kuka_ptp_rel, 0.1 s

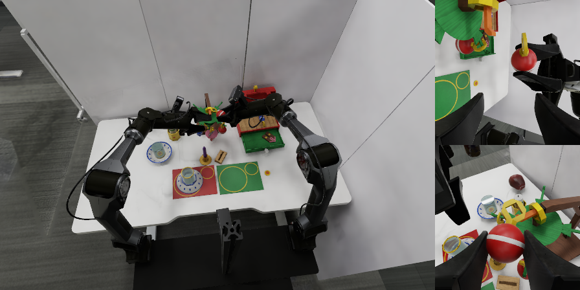R joints 15 107 -87 65 56 -79, 414 -36 277, 26 84 -48, 93 -36 -13, 37. L joints -16 99 -79 -69 58 10, 373 30 287, 20 -88 -44, 4 -44 90, 55. Camera -181 10 975, 55 -2 -84, -7 -100 -1

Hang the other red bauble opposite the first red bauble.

R: PTP_REL {A1 0.20, A2 0.26, A3 -0.23, A4 0.44, A5 0.09, A6 -0.56}
R: GRIP(0.0)
L: PTP_REL {A1 0.21, A2 0.26, A3 -0.19, A4 -0.47, A5 -0.02, A6 0.06}
L: GRIP(55.5)
